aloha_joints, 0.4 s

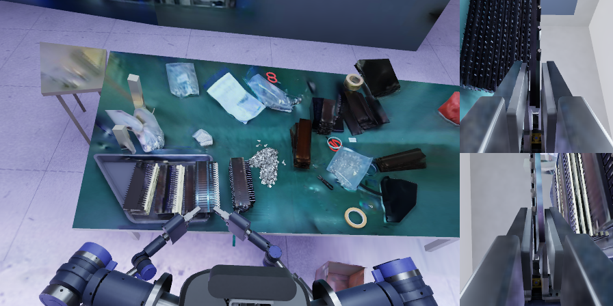R joints 93 -98 -112 -79 98 17 -13, 393 101 153, 58 82 -3, -4 -1 -100, 8. L joints 111 78 -62 -109 -25 -5 -67, 386 185 155, 73 -68 -3, 3 -1 100, 9. Camera -99 46 1339, 56 1 -83, 4 -100 2
[1.944, 1.363, -1.089, -1.907, -0.436, -0.092, -1.175, 0.10, 1.631, -1.714, -1.946, -1.386, 1.716, 0.298, -0.218, 0.09]

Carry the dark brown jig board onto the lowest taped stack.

[1.954, 1.295, -1.103, -1.907, -0.473, -0.107, -1.224, 0.03, 1.687, -1.725, -1.991, -1.336, 1.628, 0.242, -0.090, 0.02]
